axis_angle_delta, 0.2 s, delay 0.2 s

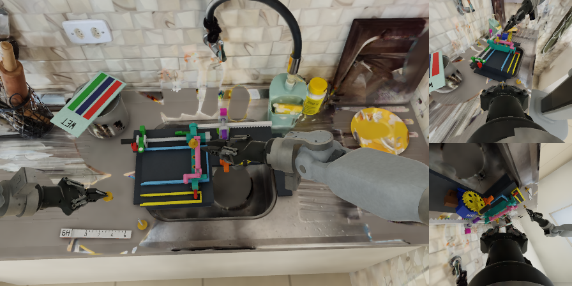R 537 -59 187, 36 83 -42, -78 52 36, 23. L 442 220 111, 28 -63 -73, -92 -40 0, 5. Camera 126 -62 952, 48 -2 -88, -4 -100 0

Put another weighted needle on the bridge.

right position: -1.5 -0.8 1.9; rotation: 0.65 0.72 -0.25 30.5; gripper: 2.2
left position: 3.1 -10.1 5.8; rotation: -0.92 -0.34 0.18 25.3; gripper: 0.0
